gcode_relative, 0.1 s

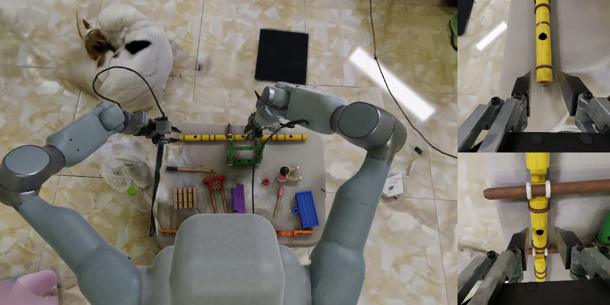R 533 -77 33, 0 34 -94, -100 1 0, 31. L 534 168 33, 11 -64 -76, -99 1 -16, 30. Camera -4 -2 1285, 35 -1 -94, -1 -100 0

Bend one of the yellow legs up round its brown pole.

T1 G91 G1 X0.4 Y1.2 Z-2.2 A0.0 B0.0 C0.0 S31.7
T2 G91 G1 X0.1 Y-1.3 Z-1.8 A0.0 B0.0 C0.0 S31.4
